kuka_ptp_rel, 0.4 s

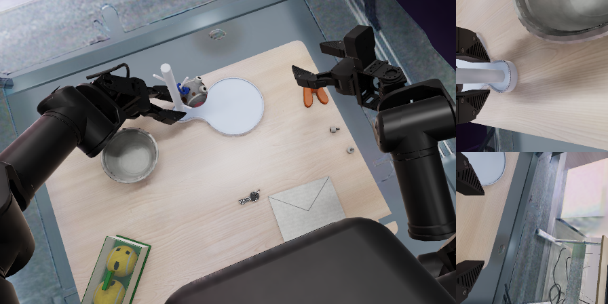R joints 14 -13 -18 -118 3 45 38, 476 -338 137, 75 24 -61, 31 -95 0, 89. L joints -72 19 -109 -51 -136 -1 45, 512 0 53, -8 -63 -77, 99 -13 0, 39. Camera 146 8 904, 23 -10 -97, -38 -92 0

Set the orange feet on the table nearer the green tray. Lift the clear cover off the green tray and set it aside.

R: PTP_REL {A1 -2.81, A2 -14.20, A3 7.05, A4 0.40, A5 -0.41, A6 8.06, A7 4.57}
R: GRIP(42.4)
L: PTP_REL {A1 -0.17, A2 0.19, A3 0.00, A4 -0.18, A5 0.01, A6 -0.05, A7 0.05}
L: GRIP(50.0)
